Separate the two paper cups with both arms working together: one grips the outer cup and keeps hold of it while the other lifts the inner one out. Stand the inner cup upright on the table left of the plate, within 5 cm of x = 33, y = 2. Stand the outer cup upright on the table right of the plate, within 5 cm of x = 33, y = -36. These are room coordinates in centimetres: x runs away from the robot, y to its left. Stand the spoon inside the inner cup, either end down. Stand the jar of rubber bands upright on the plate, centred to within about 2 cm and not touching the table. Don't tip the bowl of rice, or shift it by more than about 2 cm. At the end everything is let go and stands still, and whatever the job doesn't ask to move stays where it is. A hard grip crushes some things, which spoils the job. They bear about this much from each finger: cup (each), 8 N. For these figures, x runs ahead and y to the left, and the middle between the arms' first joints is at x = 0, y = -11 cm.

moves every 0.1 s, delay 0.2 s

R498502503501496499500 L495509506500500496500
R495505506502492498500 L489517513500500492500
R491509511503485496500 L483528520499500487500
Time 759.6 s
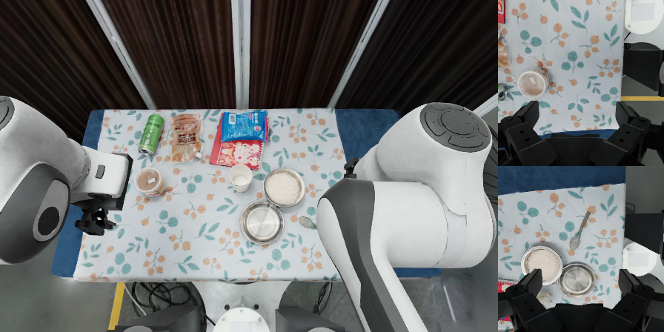C567 R552646287500600500498500400085e552561168 L430646287500600500497500400085e427561169

R489514514504481495500 L480538524498500483500
R492515512503483495500 L485536521497500485500
R493518512503482494500 L485538523497500485500
R493518514504480493500 L486537525498501485500
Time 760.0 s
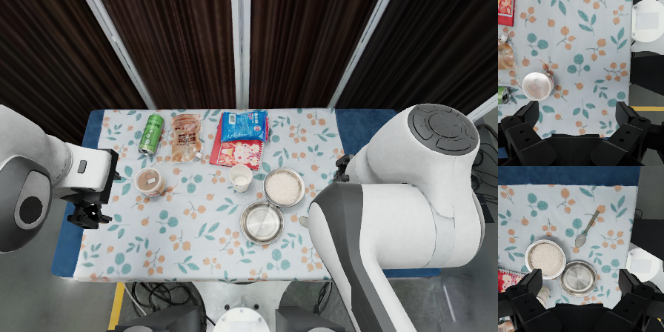C567 R549646290501600504510504401085e552561169 L425651292511599501498502400085e425559174

R495516512503483494500 L489529523498501487500
R493517512503481493500 L486530525498501486500
R493517513504479493500 L485532528498501485500
R494515511503483494500 L488527525499501488500
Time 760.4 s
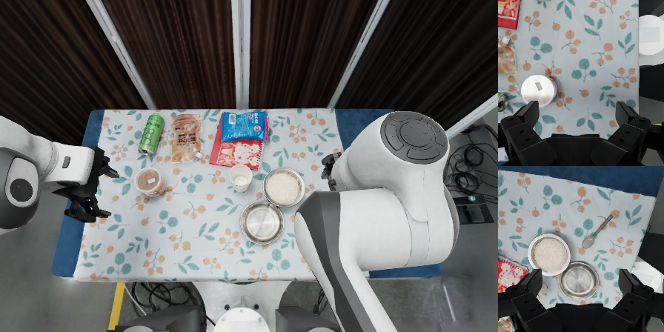C567 R547649294504600509527507404085e554560171 L420660296525597500499501400085e422556185

R493516511503482494500 L484532527499501487500
R492517513504480493500 L484534529499501486500
R494515511503482494500 L486529526499501488500
R493517512503481493500 L483533527498501488500
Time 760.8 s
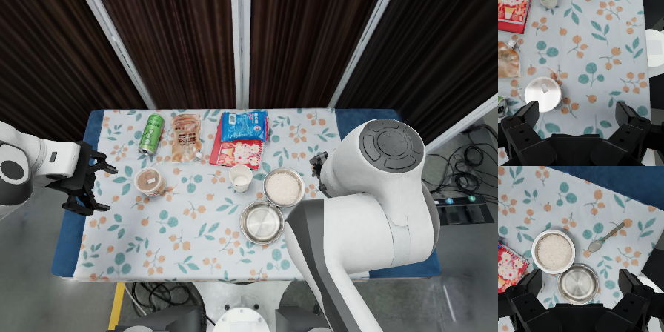C567 R544652297507599514544510411085e555559173 L416667302538592501499501400085e420554199

R492517513504479493500 L483535528497502486500
R494515511503483494500 L486529524498502488500
R492516511503482494500 L482533525498502487500
R492517512504480493500 L481535527498502485500
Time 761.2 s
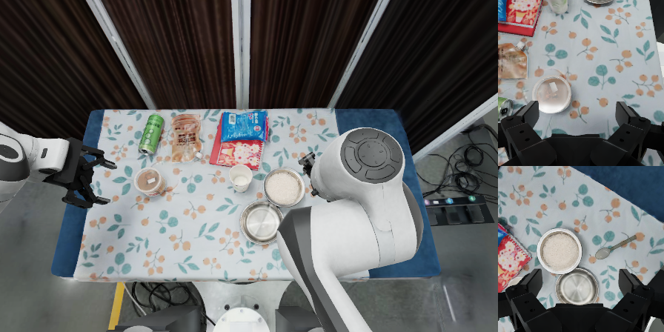C567 R541655301509598520560511421085e555558176 L412675308550586501500501400085e419555214

R493515511504482494500 L483530523498502487500
R492517511504481494500 L479534524498501487500
R491517512504479494500 L479537527499501485500
R493515510503483495500 L483531523500501487500
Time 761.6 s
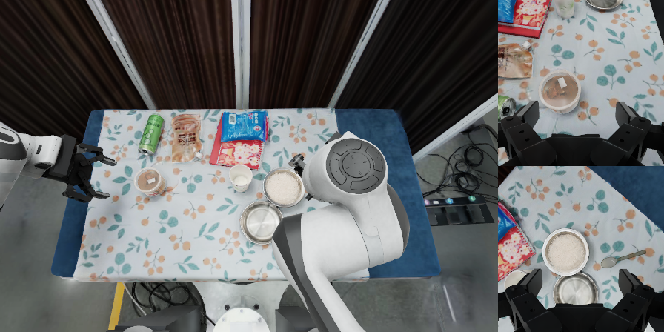C567 R538657304509596527574511433085e555557179 L407682314561579500500500400085e418559232

R492517511503481495500 L484538521500501486500
R491518513504479494500 L488543520500501484500
R494516511503483495500 L493534516500501487500
R493518511504481496500 L495539512500502486500
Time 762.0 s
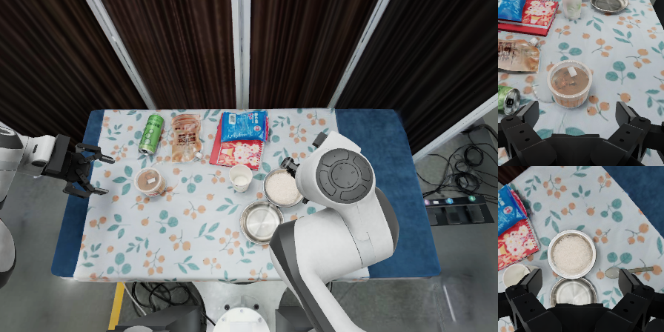C567 R535660308508594533585510448085e555556182 L402691319571571500500499400085e415568247

R491519512505478496500 L498542510500501485500
R490522513506475496500 L501544509501501484500
R489524513506474497500 L501548507501501483500
R488526512507474498500 L500536506501501487500
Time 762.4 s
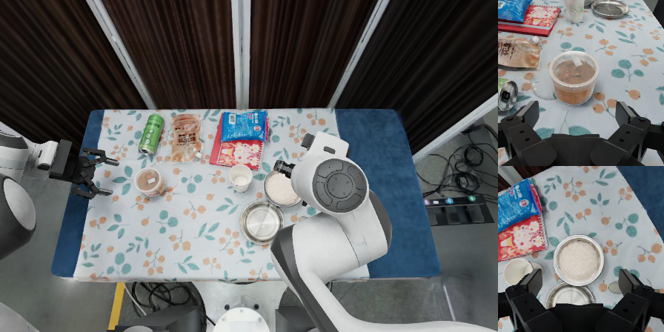C567 R533663312505592540594509467085e555555187 L402701321579561498499498400085e409578259

R488526512507473498500 L499524506501501492500
R489527511507473499500 L499511507502500495500
R489527510508473500500 L500501508502500497500
R489527509508473501500 L501498507502500497500
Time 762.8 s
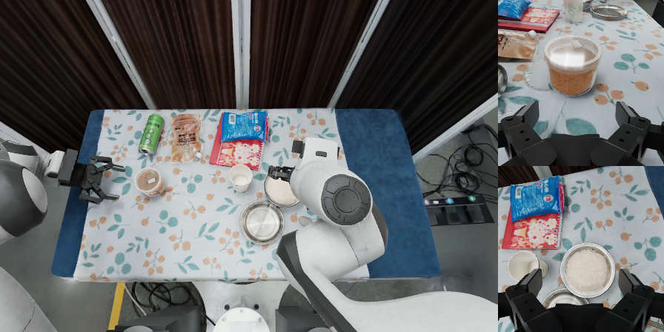C567 R529668316495588547599510493085e557554195 L402711321585552497499497400085e403588266

R489527508508474502500 L501499505502500498500
R488526508508474502500 L500501503
R488526508509473503500e547517556 L500503501
R487526508511470504500e560525557 L500503500
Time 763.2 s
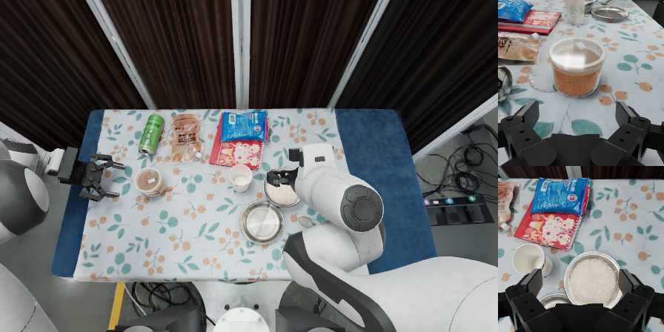C567 R527674319481584551598511518085e563554207 L402710322586551498498498400085e403589266

R488528508512467505500e573535558 L500503500
R487530507512464507500e591547556 L500503500
R485533503512462509500e608563552
R483537500511461512500e625581545
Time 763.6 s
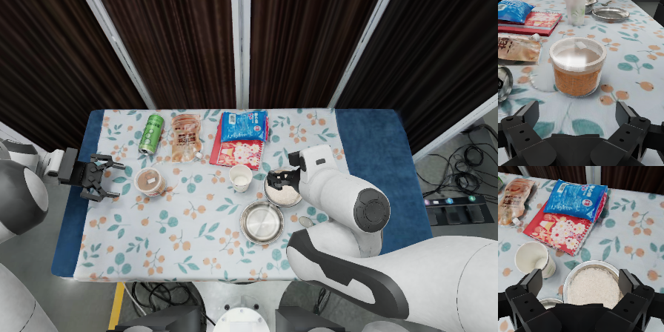C567 R525677322471579554593510536085e572558217 L402711322586550498498499400085e403590267

R481540496510461515500e635600535
R477538495508462517500e638620520
R474530496507465519500
R477520503508470519500e612647485
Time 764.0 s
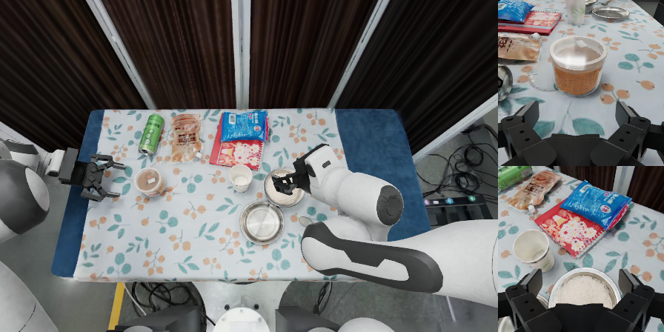C567 R526684323454574549577506564085e594570226 L402711323586550498498499400085e403590267

R483515509510472518500e589651475
R486511511511474518500
R487510511512475517500
R486509509512475517500
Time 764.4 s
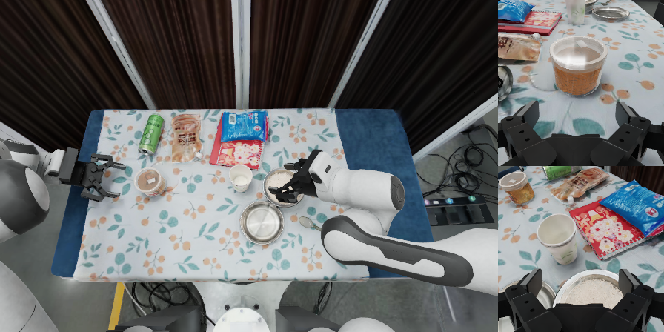C567 R521693321432565533552511585085e622602225 L402711323586550498498499400085e403590267

R487510508511477515500
R488506507508483512500e503562499
R489504507506486511500e498540506
R491505504505487509500
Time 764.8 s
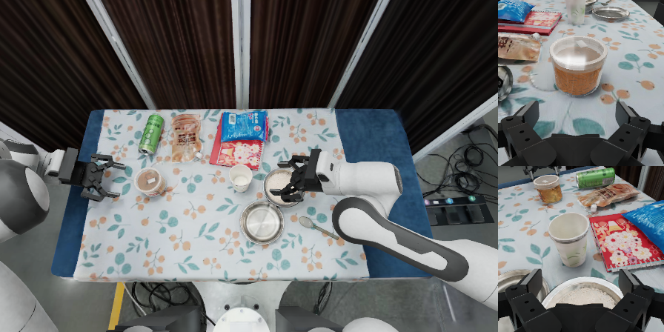C567 R519698323418554520528507596085e632632220 L402711323586550498498499400085e403590267

R493508502504486506500
R493507503504487506500e495508517
R492506504504488507500e495506519
R492506505504488506500
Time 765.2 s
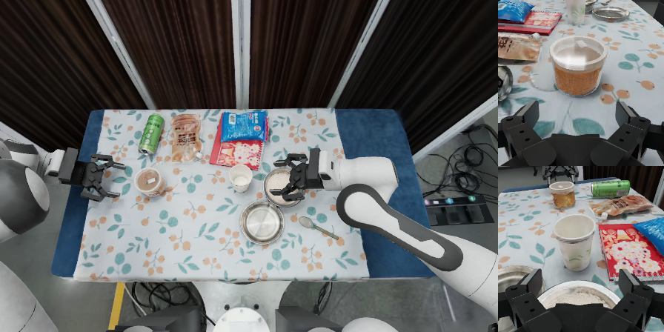C567 R518700323413547512515503599085e631641221 L402711323586550498498499400085e403590267

R493507503503489504500
R495504502501493504500
R495500502501496504500e497500509
R495497501500497504500e498500506
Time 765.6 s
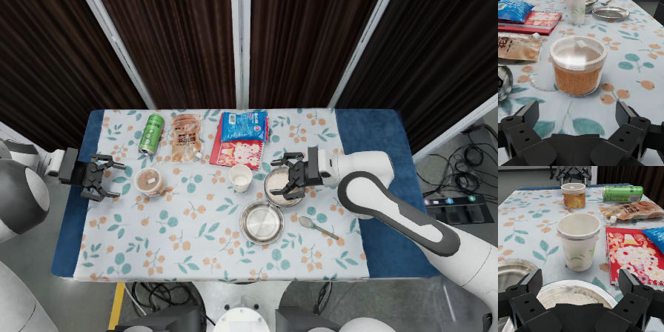C567 R517703324410544504505500600085e630641225 L402711323586550498498499400085e403590267

R496498500500498503500
R497499500
R498499500
hold
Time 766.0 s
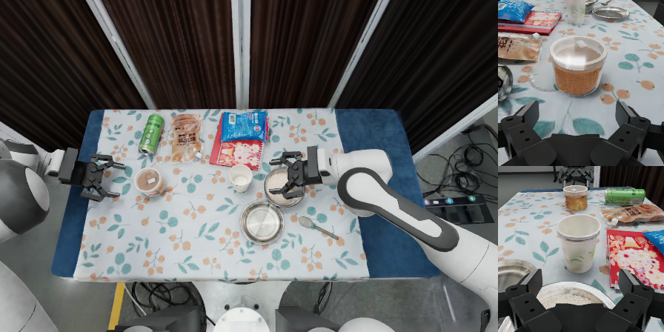C567 R516703325409542503503500600085e630642227 L402711323586550498498499400085e403590267

hold
hold
hold
hold
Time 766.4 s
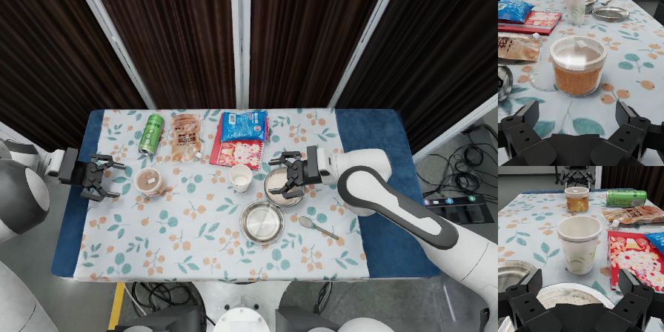C567 R516703325409541502502500600085e630642227 L402711323586550498498499400085e403590267

hold
R487504499 L512503500
R474509499 L523507500
R461514499 L533509501
R454517500e486497535 L537510502
R464514500e488494530 L528508502
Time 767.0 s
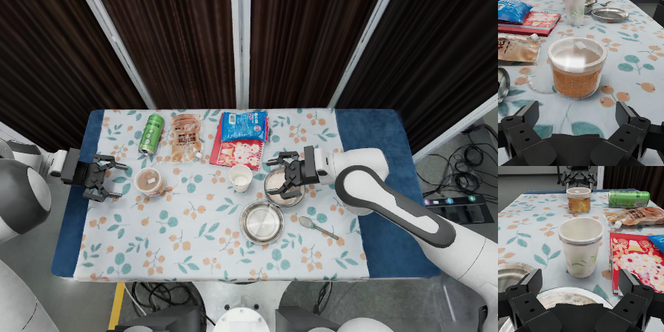C567 R512703324409541500500500600085e629642230 L405712322587550497498499400085e404590267

R471512500 L523504501
R481511500 L519501501
R485511501501502498500 L520499501
R487512502501502498500e492488518 L521499501
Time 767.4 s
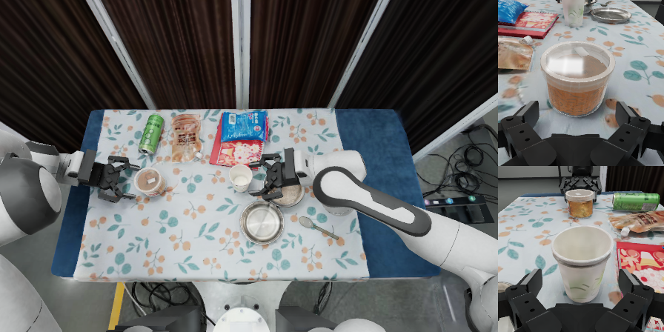C567 R499706324408539500500501600085e625642239 L414715322587549496497498400085e407590268

R490510502e492486516 L518499501
R491511502501502497500 L514500501
R493511501501502496500 L511500501
R495510501501502496500 L508500501
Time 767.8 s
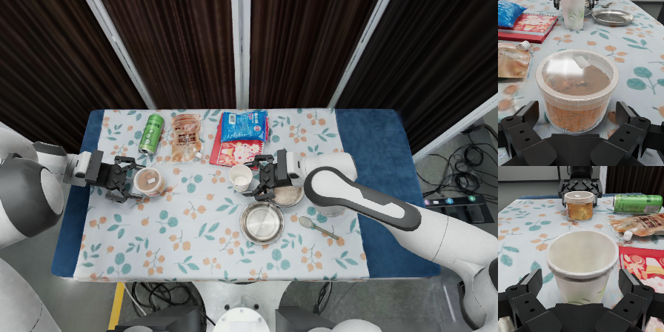C567 R494708324407538500500501600085e623643243 L419715322587549496497498400085e409588267

R497509500501502496500 L508500501
R498508500501501496500e494482511 L508500501
R499507501501501496500e494480511 L509500502
R499507501501501496500 L509500502
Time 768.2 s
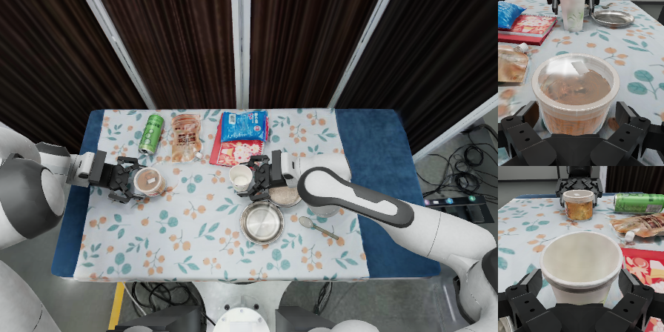C567 R491709324407538500501500600085e621642246 L421715322587549496497498400085e410587267

R499508501501501495500 L509500502
R499507500501502495500 L509500502
R501507500501502496500 L507501502
R503507499501502496500 L505501502
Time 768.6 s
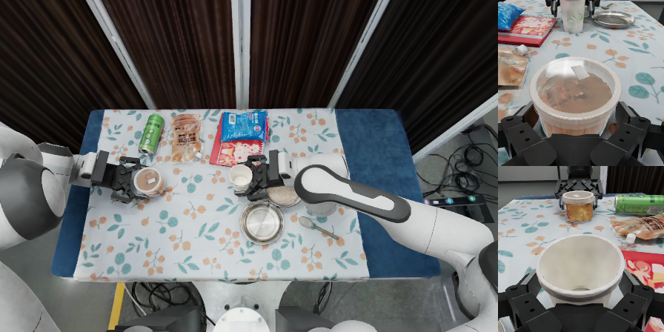C567 R489709324407538500500500600085e620641248 L423714322587549497497498400085e410587267

R505506499501502496500e498484504 L504501502
R505506499501502496500e498484504 L503500502
R505506499501501496500 L503500502
R505506498501501495500 L503500501
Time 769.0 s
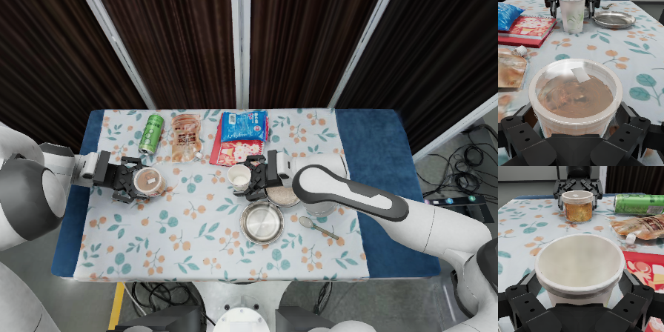C567 R488710325407537500501500600085e619640249 L424715322587550497497498400085e411587267

R504504497500501496500 L502499501
R502502497
R501500496
R500500497
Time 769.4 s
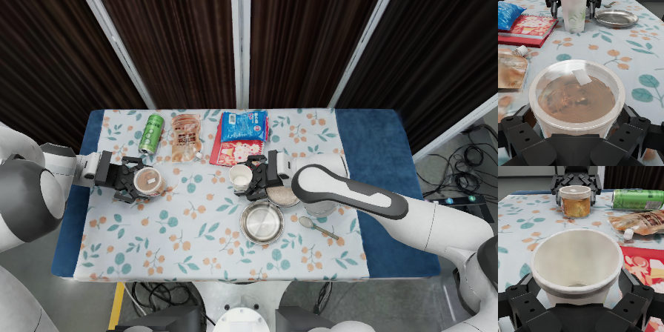C567 R489711325409540502502500600085e619638250 L424715322586550498498499400085e411586266

hold
hold
hold
R499499501
